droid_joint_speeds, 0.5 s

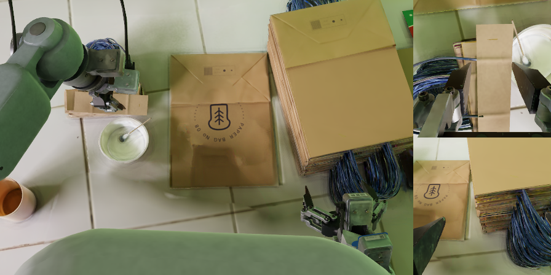R joints -115 73 28 122 11 -14 3, 288 -219 219, 78 10 -61, 14 -99 2, 101. L joints 38 -56 8 -77 32 18 70, 471 196 122, 9 -23 -97, -100 0 -9, 43. Camera 91 3 1196, 27 1 -96, 5 -100 0

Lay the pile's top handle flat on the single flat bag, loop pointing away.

[0.00, 0.00, 0.00, 0.00, 0.00, 0.00, 0.00, 0.00, 0.00, 0.01, -0.05, 0.19, -0.35, -0.32, -0.05, 0.45]
